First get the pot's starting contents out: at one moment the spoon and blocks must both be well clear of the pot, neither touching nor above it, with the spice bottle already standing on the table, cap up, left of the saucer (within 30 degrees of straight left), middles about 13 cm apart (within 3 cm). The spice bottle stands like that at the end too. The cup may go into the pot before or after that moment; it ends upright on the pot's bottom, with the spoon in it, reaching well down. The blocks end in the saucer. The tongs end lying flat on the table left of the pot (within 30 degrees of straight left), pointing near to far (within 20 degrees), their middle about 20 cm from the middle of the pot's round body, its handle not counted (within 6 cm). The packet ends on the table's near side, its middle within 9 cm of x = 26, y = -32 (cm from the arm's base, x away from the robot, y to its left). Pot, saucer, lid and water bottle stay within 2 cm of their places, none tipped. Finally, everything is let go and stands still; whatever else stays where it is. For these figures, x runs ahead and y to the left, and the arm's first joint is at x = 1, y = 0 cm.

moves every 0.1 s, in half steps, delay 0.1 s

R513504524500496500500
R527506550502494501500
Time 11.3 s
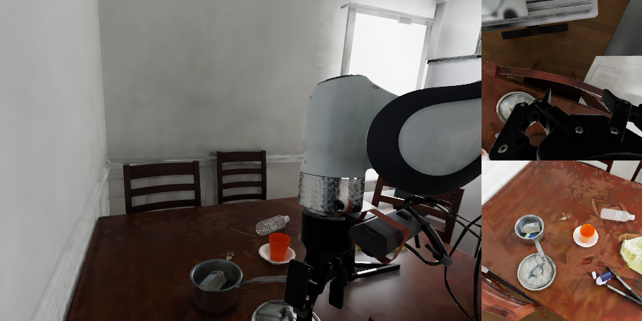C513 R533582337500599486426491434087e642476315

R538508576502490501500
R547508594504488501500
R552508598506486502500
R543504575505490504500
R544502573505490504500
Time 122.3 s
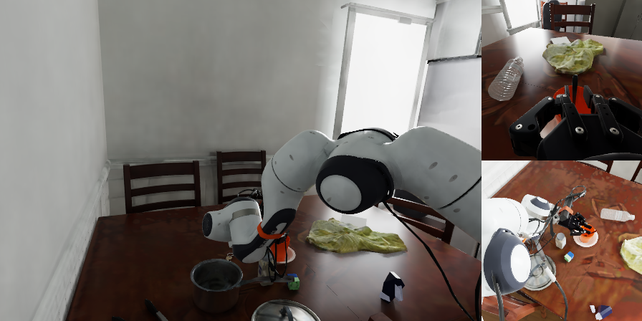C513 R546624488576534556559499420030e558529376

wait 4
R485484488
R468468476
R458450470494500511500
R454438464488498521500
R467436469480498533500
R484438475474496542500
R499448480470494549500
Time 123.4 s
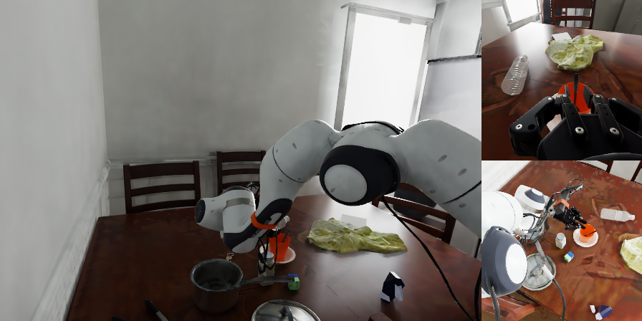C513 R538618485573543554559500419030e559524375

R509456480468494552500
R515462476468494552500
R513468469468494552500
R518474462468494552500
R522480457471492551500
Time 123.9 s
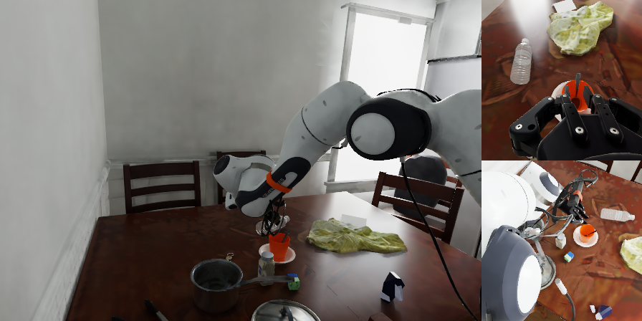C513 R538610486555571544560504420030e572507376

R529486455471492551500
R534490453471492551500
R537492450471494551500
R539490450473494550500
R537490450473494550500
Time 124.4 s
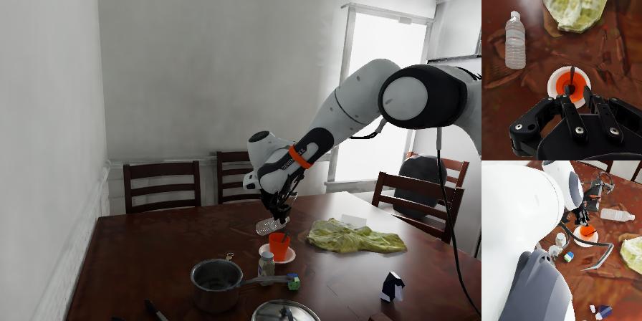C513 R542609484528591529559507420030e586495377

R537488452475492551500
R535502455476492549500
R534516459479494546500
R527516465487496531500
R516524474493496519500
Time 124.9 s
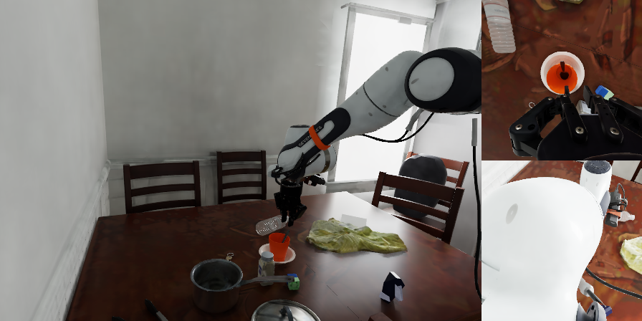C513 R548610480498599512559511420030e598490378

R504522478499498508500
R497524480
R497524486
R500526489
R503526492
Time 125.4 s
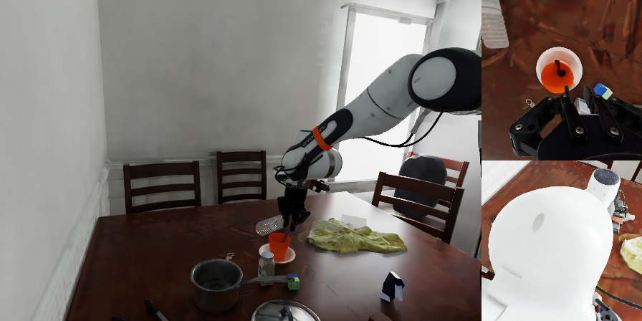C513 R548613478493599509559511420030e601490380

R502526494
R502524494
R502518494
R502512494
R502508494
